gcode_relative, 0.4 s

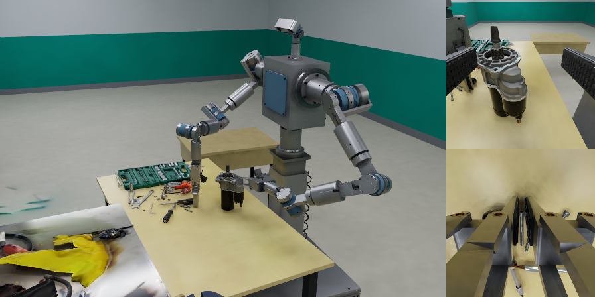R 439 -95 18, 2 -2 -100, 42 91 -1, 7. L 257 71 209, 2 -99 -17, -100 -2 0, 91. Camera 951 1671 968, -33 -88 -34, -94 35 0

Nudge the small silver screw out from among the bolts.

T1 G91 G1 X-1.9 Y0.1 Z-1.6 A0.1 B-0.2 C-0.1 S17.7
T2 G91 G1 X0.0 Y0.0 Z0.0 A0.0 B0.0 C0.0 S93.4
